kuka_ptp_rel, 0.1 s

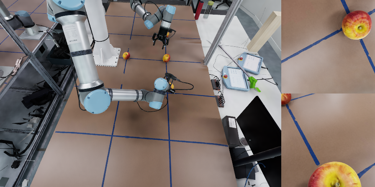R joints 55 -75 70 -12 125 11, 586 -419 68, 30 49 -82, 85 -52 0, 73. L joints -41 -147 -73 -106 -139 -130, 497 -52 186, -22 -36 -91, 86 -52 0, 87. Camera 399 -1114 996, -2 57 -82, 100 6 1

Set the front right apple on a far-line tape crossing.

R: PTP_REL {A1 -0.03, A2 0.02, A3 0.06, A4 -0.08, A5 -0.03, A6 0.01}
R: GRIP(33.3)
L: GRIP(87.6)
